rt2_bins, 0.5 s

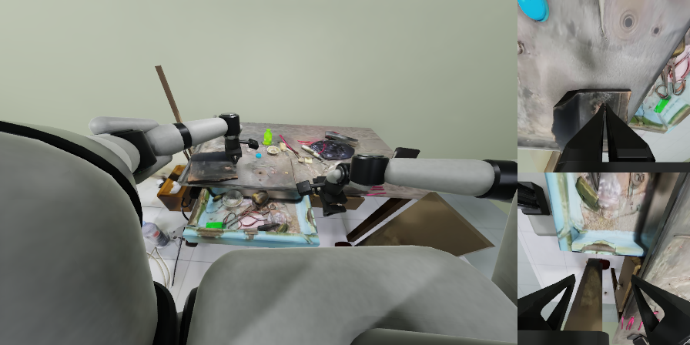R 351 -186 59, 2 -1 -100, 100 0 2, 89. L 575 152 61, 1 1 -100, -99 -17 -1, 3. Base. Camera 66 60 510, 70 -3 -71, -2 -100 2

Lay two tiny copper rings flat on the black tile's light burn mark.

0 128 128 128 128 128 128 2 128 157 127 128 128 128 255 128 128 128
